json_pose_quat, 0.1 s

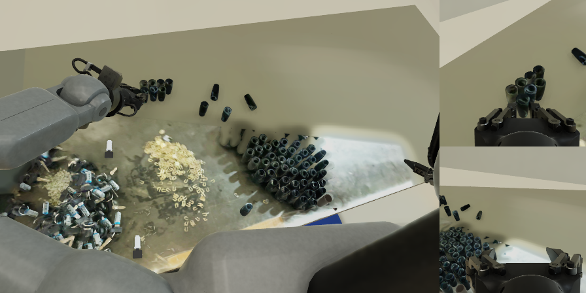R 294 -459 240, 76 30 -58, 37 -93 0, 89. L 584 196 55, 60 -42 -69, -58 -81 -2, 22. Camera 2 202 869, 44 -23 -87, -11 -97 20
{"right": {"position": [0.294, -0.459, 0.240], "rotation": [0.086, -0.874, -0.165, -0.449], "gripper": 0.089}, "left": {"position": [0.584, 0.196, 0.055], "rotation": [0.114, 0.873, -0.284, 0.380], "gripper": 0.022}}

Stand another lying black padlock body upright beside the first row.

{"left": {"position": [0.586, 0.198, 0.056], "rotation": [0.111, 0.873, -0.285, 0.380], "gripper": 0.000}}
